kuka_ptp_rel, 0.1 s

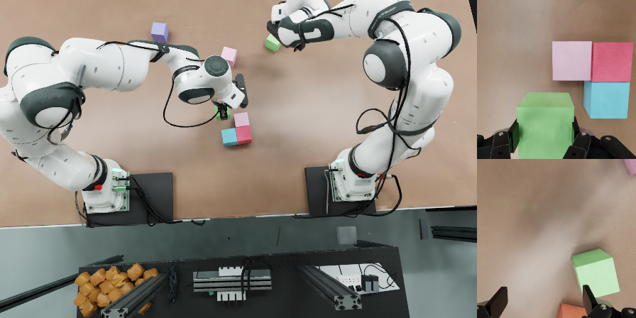R joints 25 19 0 -122 -4 142 -101, 527 -279 115, 4 -3 -100, 77 64 1, 89. L joints -37 18 -29 -124 15 140 7, 235 15 123, 0 -1 -100, -99 -11 0, 58. Camera -200 -25 1242, 20 -1 -98, -5 -100 0

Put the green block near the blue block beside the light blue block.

R: PTP_REL {A1 -0.72, A2 1.18, A3 -0.46, A4 1.96, A5 0.38, A6 -0.79, A7 0.63}
R: GRIP(88.7)
L: GRIP(18.7)
